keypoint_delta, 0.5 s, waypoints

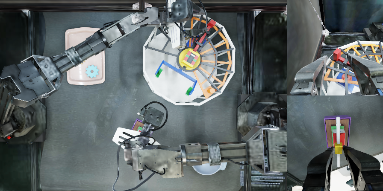R -9 723 -164, 0 100 -1, 90 -1 -43, 16. L 187 680 204, 96 27 8, 9 -2 -100, 40. Camera 897, 1 100 -3, 100 -1 0

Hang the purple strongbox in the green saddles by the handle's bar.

R533362546504499481479501514 L500500500500500496500500504
